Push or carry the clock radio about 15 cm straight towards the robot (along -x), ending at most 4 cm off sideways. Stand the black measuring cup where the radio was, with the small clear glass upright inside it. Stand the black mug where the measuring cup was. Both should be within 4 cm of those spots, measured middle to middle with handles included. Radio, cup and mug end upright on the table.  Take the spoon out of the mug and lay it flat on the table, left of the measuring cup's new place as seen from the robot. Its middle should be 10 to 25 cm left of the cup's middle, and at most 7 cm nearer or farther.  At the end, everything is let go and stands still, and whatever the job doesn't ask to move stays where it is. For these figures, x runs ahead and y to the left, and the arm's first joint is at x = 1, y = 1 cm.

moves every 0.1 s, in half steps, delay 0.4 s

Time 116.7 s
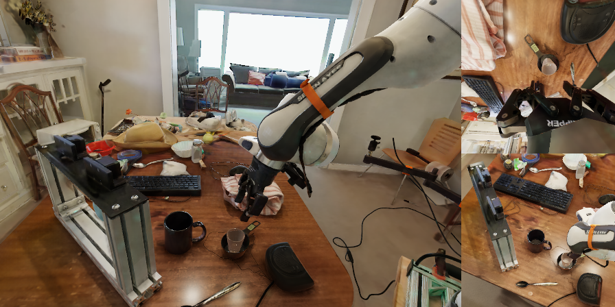C526 R522611377468594495517500401072e611476324

hold
hold
hold
hold
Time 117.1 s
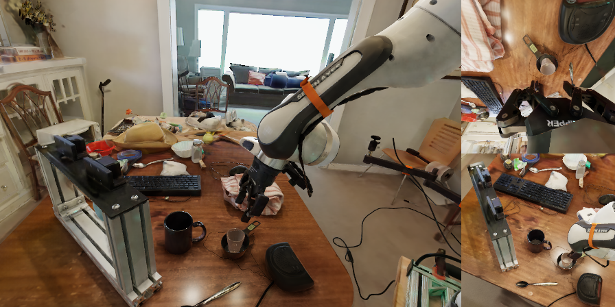C526 R522611377467594493518499402072e611476324

hold
hold
hold
hold
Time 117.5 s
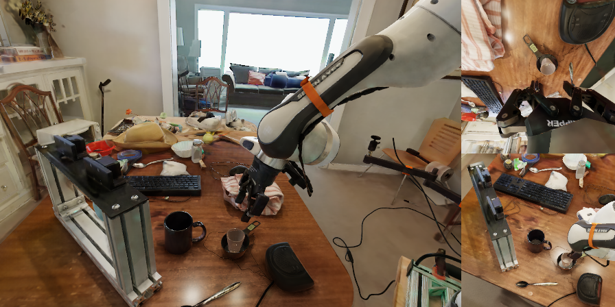C526 R522611377467594493518499402072e611476324

hold
hold
hold
hold
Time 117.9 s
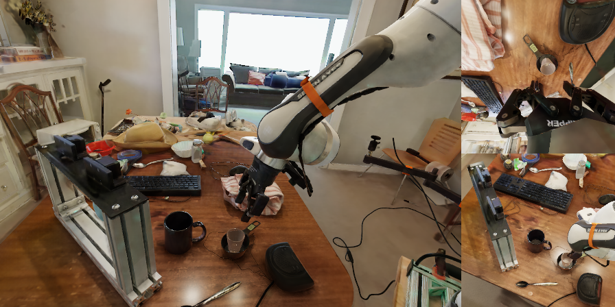C526 R522611377467594493518499402072e611476324

hold
hold
hold
hold
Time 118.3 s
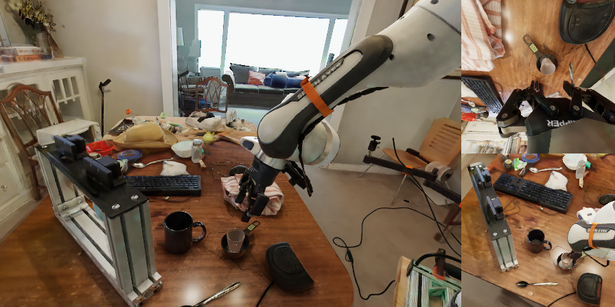C526 R522611377467594493518499402072e611476324

done
